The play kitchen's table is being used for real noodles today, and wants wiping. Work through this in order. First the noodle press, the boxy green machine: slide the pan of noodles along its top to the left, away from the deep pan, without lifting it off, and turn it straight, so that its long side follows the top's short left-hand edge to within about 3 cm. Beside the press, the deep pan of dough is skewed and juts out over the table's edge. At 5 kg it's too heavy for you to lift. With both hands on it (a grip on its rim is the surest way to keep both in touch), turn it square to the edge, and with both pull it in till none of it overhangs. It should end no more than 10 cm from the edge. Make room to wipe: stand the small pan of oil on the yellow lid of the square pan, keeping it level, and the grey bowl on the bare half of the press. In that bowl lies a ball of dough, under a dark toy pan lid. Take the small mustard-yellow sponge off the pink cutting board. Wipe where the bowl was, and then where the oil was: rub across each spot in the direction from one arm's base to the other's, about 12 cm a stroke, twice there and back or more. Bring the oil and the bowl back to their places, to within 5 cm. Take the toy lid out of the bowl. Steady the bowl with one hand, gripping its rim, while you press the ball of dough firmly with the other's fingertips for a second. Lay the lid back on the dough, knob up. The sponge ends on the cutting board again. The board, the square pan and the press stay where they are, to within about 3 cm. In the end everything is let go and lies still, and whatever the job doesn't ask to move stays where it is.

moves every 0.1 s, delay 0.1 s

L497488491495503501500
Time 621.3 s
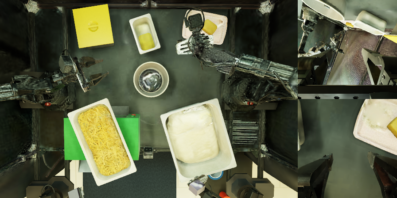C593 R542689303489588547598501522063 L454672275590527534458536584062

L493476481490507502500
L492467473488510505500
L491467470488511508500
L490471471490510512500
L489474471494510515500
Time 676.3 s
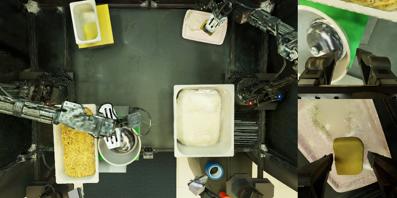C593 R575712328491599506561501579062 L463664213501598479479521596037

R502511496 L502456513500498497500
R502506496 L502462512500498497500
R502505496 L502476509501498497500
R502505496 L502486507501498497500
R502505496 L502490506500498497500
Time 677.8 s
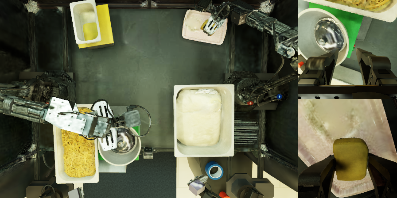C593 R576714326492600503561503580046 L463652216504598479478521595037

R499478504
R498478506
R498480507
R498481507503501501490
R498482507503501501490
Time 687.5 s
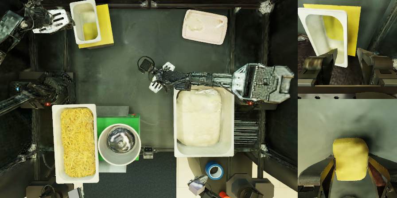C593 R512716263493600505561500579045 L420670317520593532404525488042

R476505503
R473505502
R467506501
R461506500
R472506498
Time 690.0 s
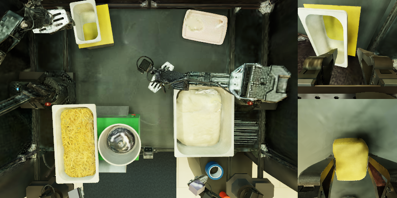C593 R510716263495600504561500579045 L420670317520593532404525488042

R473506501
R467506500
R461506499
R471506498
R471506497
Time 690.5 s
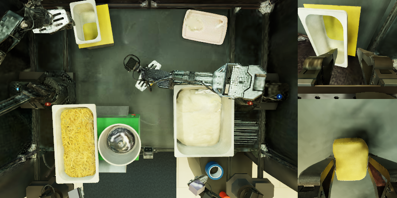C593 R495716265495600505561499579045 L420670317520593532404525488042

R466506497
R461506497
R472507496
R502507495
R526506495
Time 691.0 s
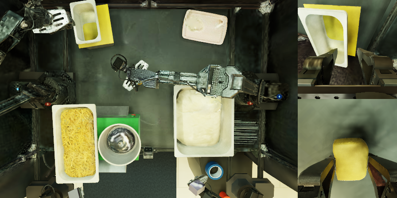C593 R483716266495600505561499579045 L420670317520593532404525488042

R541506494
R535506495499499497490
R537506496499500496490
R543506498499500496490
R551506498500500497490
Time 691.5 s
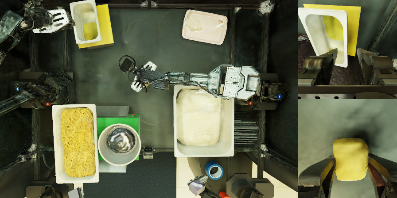C593 R495716264493600505561501579045 L420670317520593532404525488042

R539507500500500497490
R539507501500500497490
R543507501499500496490
R544506502499500496490
R540507503500500496490
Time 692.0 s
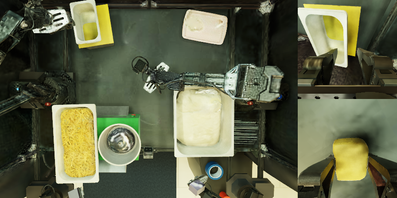C593 R509715263492600505561501579045 L420670317520593532404525488042

R528502503500500496490
R518498504500500496490
R507487509500500497490
R501478514
R498480513
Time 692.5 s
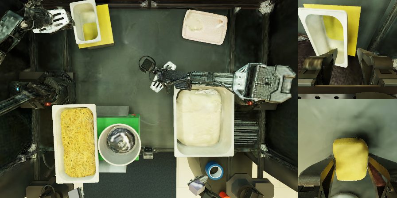C593 R515714264496600504561499579045 L420670317520593532404525488042

R497486508
R498493503
R499494502
R499494502
R499495502
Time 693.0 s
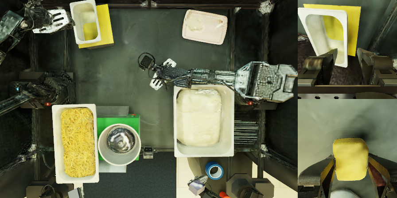C593 R514711266497600505561498579045 L420670317520593532404525488042

R499496503
R499498502
R500498502
hold
hold
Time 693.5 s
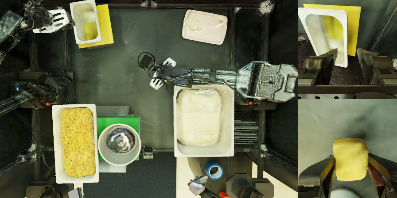C593 R514710266496600505561499579045 L420670317520593532404525488042

hold
hold
R494501510
R487501520
R484503527500500500490
R484506529501500500490
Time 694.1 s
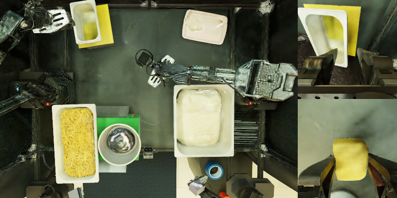C593 R510708272494600505560500580045 L420670317520593532404525488042

R484507529
R484507528501499500490
R484507528
R484507528
R484507528500500500490
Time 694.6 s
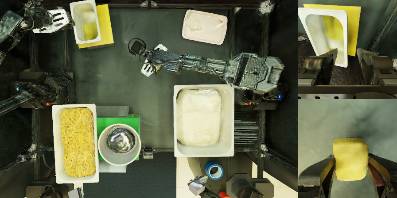C593 R502708284492599506559499581045 L420670317520593532404525488042

R483506528
R484506528501500501490
R483506528
R483506528
R483506528500499500490
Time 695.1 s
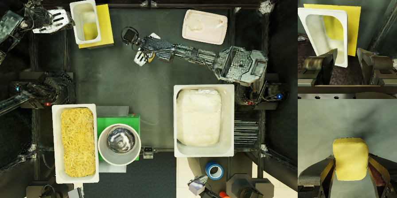C593 R494709296490599508559500581045 L420670317520593532404525488042

R483505529
R483505529501500501490
R483505528
R483505527501499501490
R484508527
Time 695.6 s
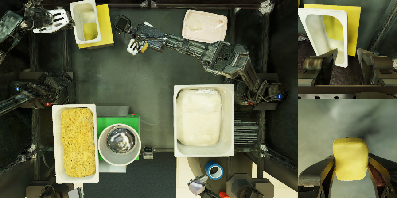C593 R486709309488599509557500582045 L420670317520593531404525488042

R484511527
R488521520
R492529513
R511522506
R527511501
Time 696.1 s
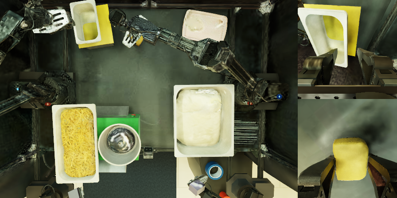C593 R482716316487599509557500582045 L420670317520593531404525488042

R541508500
R549509501
R551509501
R552510501
R551509500
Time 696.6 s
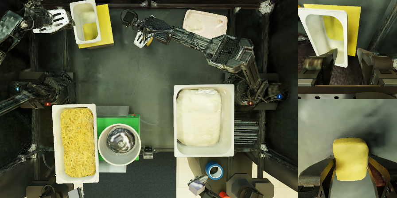C593 R496715316485598510557500582045 L420670317520593531404525488042

R552509499
R552508499
R522508499
R491509499
R470509498
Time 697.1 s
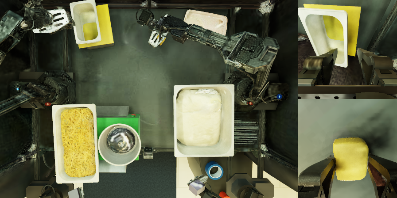C593 R510715317486599510557500582045 L420670317520593531404525488042

R472508496
R468508493
R462509492
R457509492
R467509490
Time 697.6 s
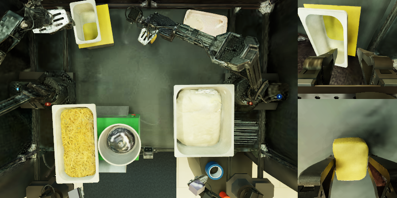C593 R498715319487599510558500581045 L420670317520593531404525488042

R467510490
R462510491
R455509491
R467510488
R497510487
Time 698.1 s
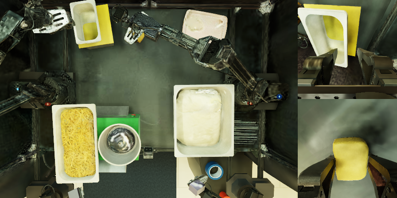C593 R481716320487599510558499581045 L420670317520593531404525488042

R521509487
R536508487
R532509491
R536509495
R542509497
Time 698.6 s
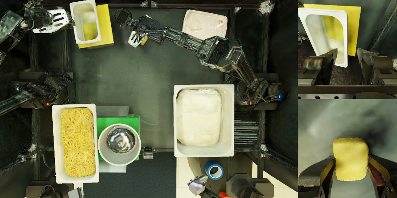C593 R489715317485598510557500582045 L420670317520593531404525488042

R549509499
R539508500
R540509500
R544509499
R550508499
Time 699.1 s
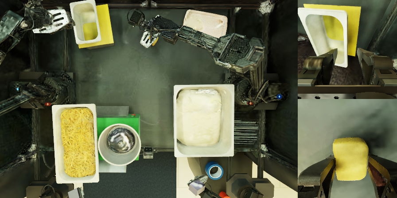C593 R504715316485598510557500583045 L420670317520593531404525488042

R540509499
R510508500
R483508498
R466508498
R471509495
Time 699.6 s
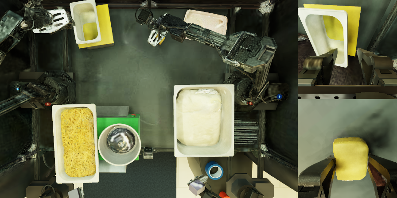C593 R509715318487599510558500581045 L420670317520593531404525488042

R468509492
R463509492
R457509492
R467510490
R466510490
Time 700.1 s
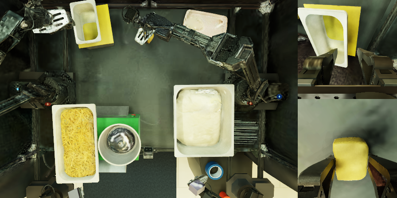C593 R493715319487599510558500581045 L420670317520593531404525488042

R462509491
R456509490
R467509488
R497510487
R521509487
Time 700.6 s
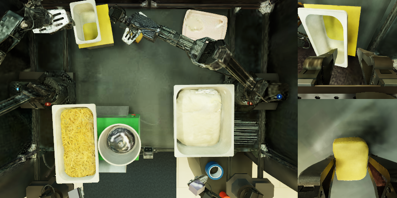C593 R481716320487599510558499581045 L420670317520593531404525488042

R536508487
R530509491
R535509496
R541508498
R546508499
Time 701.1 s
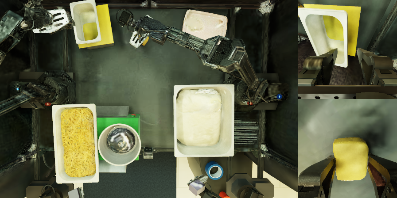C593 R492715316485598510556500583045 L420670317520593531404525488042

R537508500
R533509500
R530508499
R529508499
R526508499
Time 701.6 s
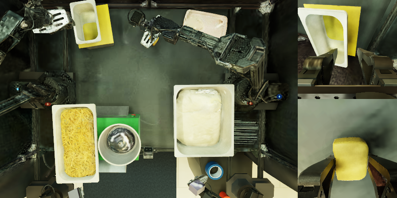C593 R504715316485598510557500582045 L420670317520593531404525488042

R523508500
R520508499
R519508499
R517507499
R517507499
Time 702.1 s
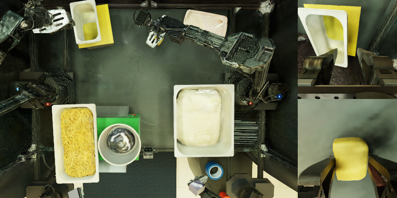C593 R509715316485598510557500582045 L420670317520593531404525488042

R518508499
R515507499
R512508499
R509507499
R508506499
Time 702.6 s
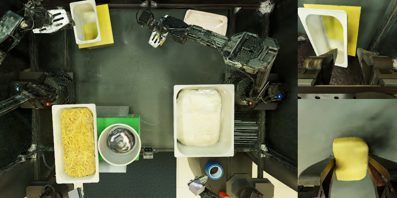C593 R511716316486598510557500582045 L420670317520593531404525488042

R509507499
R509507499
R507506499
R506506499
R506506499
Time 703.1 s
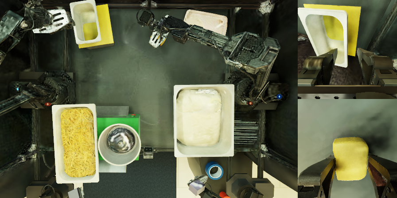C593 R511716316485598510557500582045 L420670317520593531404525488042

R506507499
R510493500 L502509503
R514480501 L504519505
R521475503 L505526506
R524476505 L505527507
R526481505500501501490 L504522506
R528484505 L504519504
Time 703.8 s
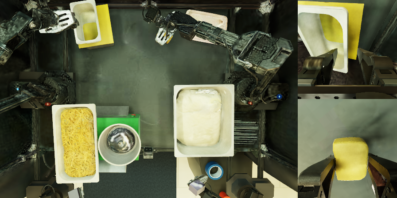C593 R522709318488599508558500582045 L422678320520593532404525488042

R529488504 L502513502499500500479
R530489504500501500490 L501507500499500500479
R530492504 L500504498499500500467
R529494505 L499503498499500500477
R530496505499501500490 L499494498499500500491
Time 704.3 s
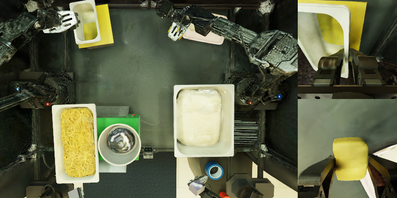C593 R536705320489599508558500581045 L423680321521592532404526488007

R530496505 L498486498499500501494
R530497505 L498475499500500501494
R531498505500501500490 L500467502501500500495
R530499505 L502472503
R530500506500501500490 L502482503503500498495
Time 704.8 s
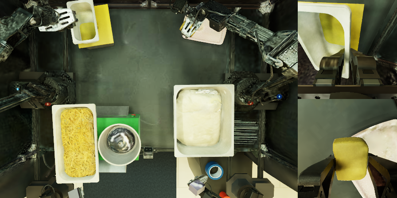C593 R550704323490599507559501581045 L422674320519594529403523488006

R530500505499501500490 L502489503503500498495
R530500505 L502491503503500498495
R531501505499502500490 L502492502
R531502504 L502491503
R530503504 L502493502
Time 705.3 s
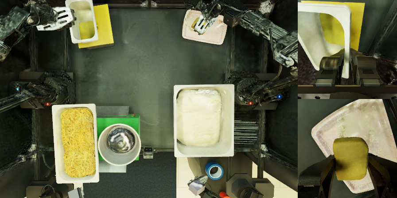C593 R563704325490599506560501580045 L422673320519593530404524488006

R529504505499501499490 L501495502
R518504503 L500498501
R513509501
R510513500
R511516501
